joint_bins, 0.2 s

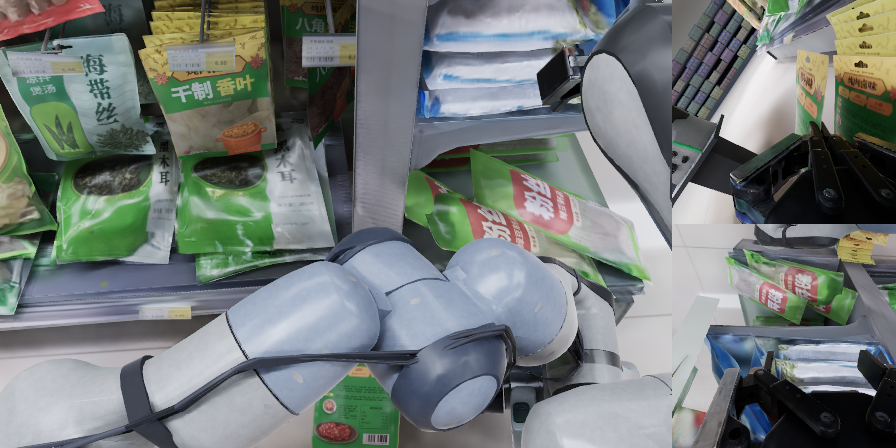R joints 3 -70 1 -148 -3 106 2, 289 -252 667, 47 -3 -88, -3 100 -4, 88. L joints -66 70 -10 -78 35 70 62, 244 -78 135, 19 96 -21, 59 -28 -76, 4. Camera -212 59 1130, 62 -6 -78, -10 -100 0

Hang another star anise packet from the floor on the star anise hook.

128 128 128 128 128 128 128 255 131 117 127 117 121 132 118 0
